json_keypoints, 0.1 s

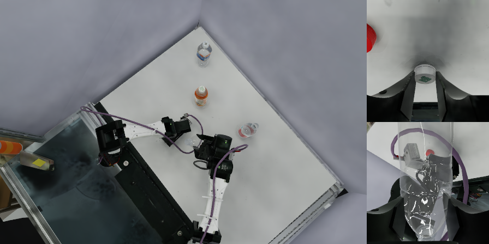R 337 61 211, 11 45 -88, -78 -51 -36, 52. L 239 177 21, 2 -3 -100, 7 -100 3, 30. Camera 223 27 1247, 11 14 -98, 77 -63 0
{"right": {"points": [323.7, 6.5, 316.8, 364.8, 79.4, 223.6, 309.0, 42.8, 197.9]}, "left": {"points": [236.4, 179.8, 140.5, 241.1, 151.8, 21.3, 237.4, 201.2, 19.8]}}

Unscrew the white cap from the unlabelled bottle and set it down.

{"right": {"points": [323.6, 6.5, 316.8, 348.7, 68.8, 216.2, 324.9, 53.2, 205.2]}, "left": {"points": [230.9, 184.1, 134.5, 232.1, 152.9, 14.4, 226.8, 215.9, 14.6]}}
